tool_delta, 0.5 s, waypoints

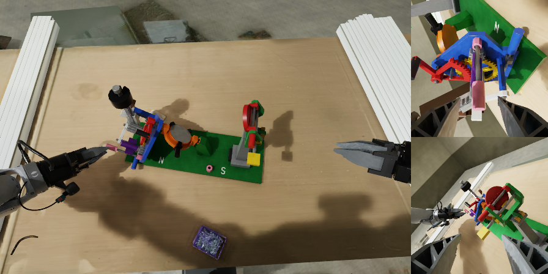R 252 416 190, -83 35 43, 55 62 56, 42. L -284 628 285, 73 34 59, -47 88 7, 39. Camera 757, 0 89 46, 100 0 0

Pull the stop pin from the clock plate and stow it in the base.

R500499500499500500499 L500499527501500499461
